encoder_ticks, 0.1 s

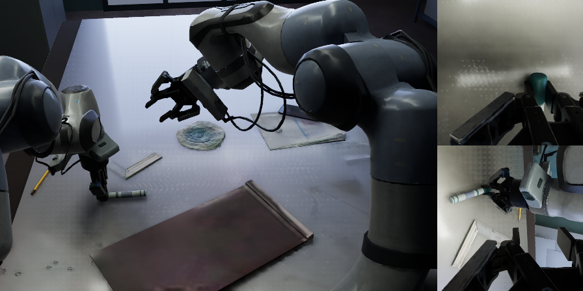R joints 4 26 17 -95 55 132 -10, 666 80 297, 10 78 -62, 5 62 79, 49. L joints 8 43 -12 -96 6 138 85, 678 252 20, 0 -6 -100, 100 0 0, 19. Camera -363 13 880, 82 -8 -56, -9 -100 0
2098,2343,2242,970,2673,3551,1934,49,2141,2536,1913,960,2116,3615,3014,19

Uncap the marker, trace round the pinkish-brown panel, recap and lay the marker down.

2098,2349,2243,979,2673,3550,1929,50,2132,2551,1922,980,2127,3611,2994,0
